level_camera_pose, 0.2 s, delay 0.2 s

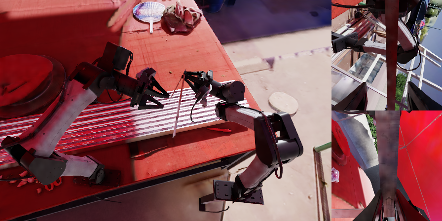R 89 512 452, -93 -27 27, 32 -93 19, 16. L -1 457 302, 92 31 -24, 35 -92 17, 49. Camera 839, 2 87 50, 100 -2 0
R522628363407473527532407519016 L500614325592531476535408517049

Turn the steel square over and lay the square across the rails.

R523628363407473526532407518000 L499613324592529474534408518048
